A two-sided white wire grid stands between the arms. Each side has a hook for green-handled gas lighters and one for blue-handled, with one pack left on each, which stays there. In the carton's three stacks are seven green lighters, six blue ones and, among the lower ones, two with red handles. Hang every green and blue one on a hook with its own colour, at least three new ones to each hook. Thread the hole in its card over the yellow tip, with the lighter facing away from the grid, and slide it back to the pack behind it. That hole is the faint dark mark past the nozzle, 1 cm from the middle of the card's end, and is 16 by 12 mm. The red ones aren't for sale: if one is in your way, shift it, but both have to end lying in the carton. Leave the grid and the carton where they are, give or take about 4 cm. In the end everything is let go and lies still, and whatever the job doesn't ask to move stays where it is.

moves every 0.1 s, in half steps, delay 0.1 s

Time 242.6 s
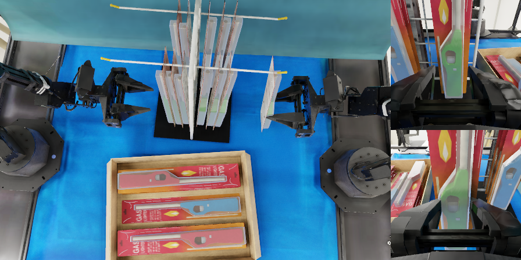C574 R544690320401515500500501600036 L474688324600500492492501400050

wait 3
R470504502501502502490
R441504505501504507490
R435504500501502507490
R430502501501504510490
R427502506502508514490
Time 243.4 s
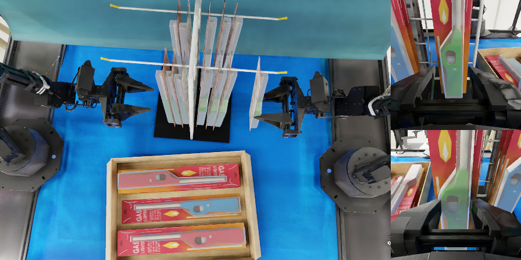C574 R535691321401512502502500600036 L474688324600500492492501400050

R439500502500506513490
R439500502499506514490
R430500504500506516490
R446502501499504511490
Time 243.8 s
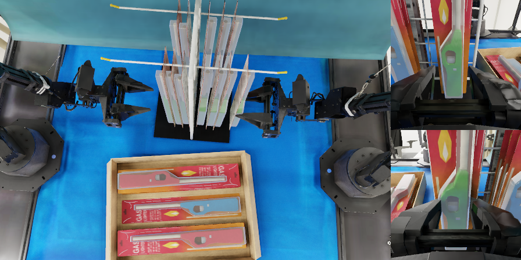C574 R523691322400504506506500600036 L474688324600500492492501400050

R466502497
R487500500
R496502498
R500504497502500499515
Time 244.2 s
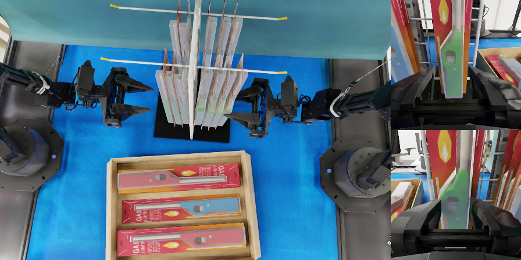C574 R518691322400500508508501600036 L474688324600500492492501400050

R499502496502500499515
R500502497502500499513
R501500494
R502498496
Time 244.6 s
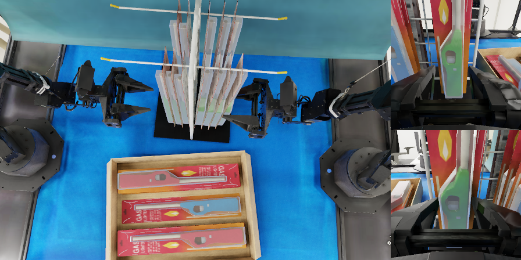C574 R517692322400501508508500600049 L474688324600500492492501400050

R502500496
hold
R530500496
R560498494
R561496501
